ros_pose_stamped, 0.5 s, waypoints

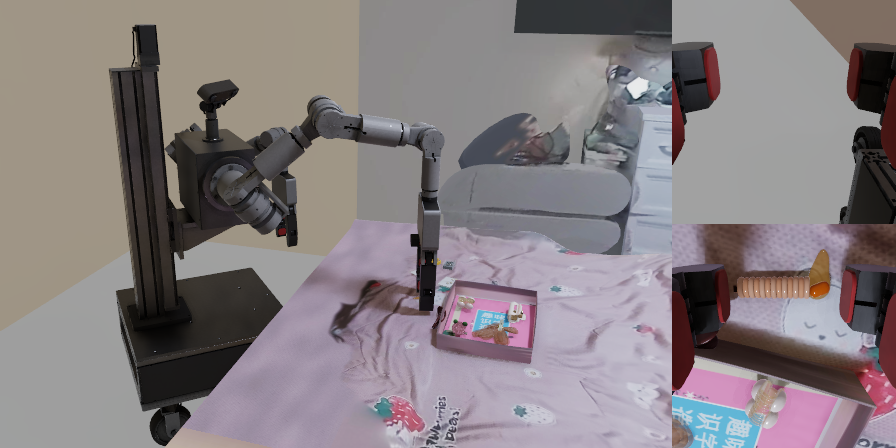R 507 -617 27, 0 0 -100, 46 89 0, 98. L 465 424 -160, 2 -2 -100, -3 -100 1, 106. Base. Head -52 38. Camera -408 -2049 859, 38 86 -34, 91 -41 0
right_pose: {position: {x: 0.5072, y: -0.6170, z: 0.0267}, orientation: {x: 0.236, y: 0.972, z: 0.000, w: 0.000}}
right_gripper: {position: 0.0978}
left_pose: {position: {x: 0.4654, y: 0.4241, z: -0.1597}, orientation: {x: 1.000, y: -0.014, z: 0.010, w: 0.007}}
left_gripper: {position: 0.1060}
base: {forward: 0.0000, left: 0.0000, turn_left: 0.000}
head: {pan: -0.909, tilt: 0.662}

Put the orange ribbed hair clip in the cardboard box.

right_pose: {position: {x: 0.5072, y: -0.6170, z: 0.0207}, orientation: {x: 0.237, y: 0.972, z: 0.000, w: 0.000}}
right_gripper: {position: 0.0781}
left_pose: {position: {x: 0.4648, y: 0.4246, z: -0.1590}, orientation: {x: 1.000, y: -0.014, z: 0.007, w: 0.004}}
head: {pan: -0.904, tilt: 0.662}
